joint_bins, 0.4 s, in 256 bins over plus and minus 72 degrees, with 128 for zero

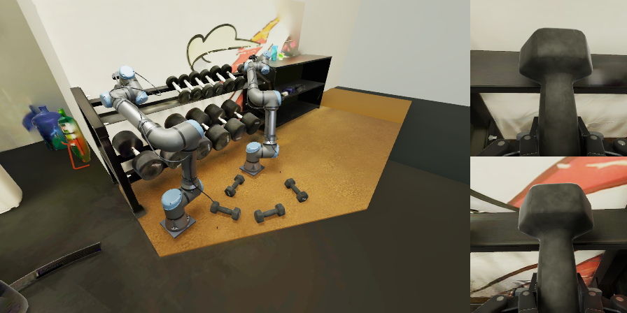R joints -136 -109 -45 -74 124 -28, 505 -889 652, 80 -3 -60, -7 -100 -4, 40. L joints -84 -82 -76 -62 78 4, 589 258 650, 78 -14 -60, -11 -99 8, 40. Camera -804 730 1029, 56 -62 -55, -74 -67 0

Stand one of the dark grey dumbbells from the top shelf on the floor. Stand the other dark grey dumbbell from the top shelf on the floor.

128 128 131 125 128 128 0 128 128 130 126 128 128 1
